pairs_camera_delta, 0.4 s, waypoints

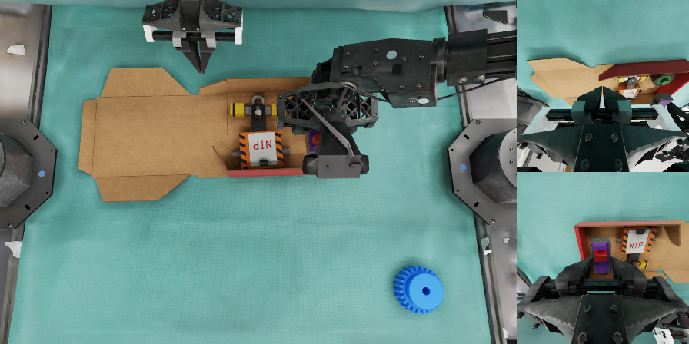R 103 -78 621, -1 22 98, -100 1 -2, 36. L -102 -193 625, -2 49 87, 100 2 1, 0. Camera 680, 2 -21 -98

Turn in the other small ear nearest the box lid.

R: position x=-5 y=+1 z=-4 rotation rx=+0.1 ry=-1.0 rz=-1.0 grip=-12 | L: position x=-2 y=-3 z=+9 rotation rx=-0.9 ry=-1.7 rz=-3.6
